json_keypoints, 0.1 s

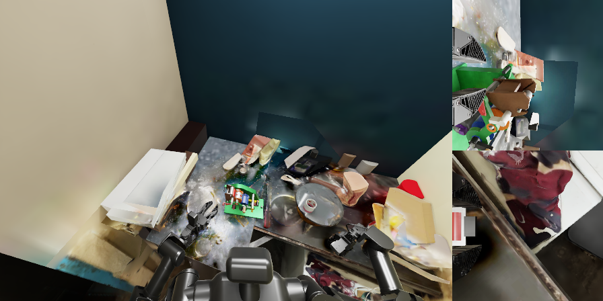R 247 -569 24, -2 3 -100, 87 49 0, 50. L 455 148 184, 82 -56 -14, -55 -83 6, 34. Camera -75 76 1192, 70 -1 -71, -2 -100 0
{"right": {"points": [250.1, -572.9, 144.0, 217.0, -586.0, 24.1, 278.0, -551.4, 24.0]}, "left": {"points": [356.3, 214.3, 201.8, 439.5, 125.2, 186.1, 469.5, 170.1, 182.9]}}

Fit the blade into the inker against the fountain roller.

{"right": {"points": [250.7, -573.5, 138.8, 216.0, -586.6, 19.2, 278.4, -551.3, 18.7]}, "left": {"points": [356.3, 214.3, 202.0, 439.4, 125.0, 186.1, 469.5, 170.0, 182.9]}}
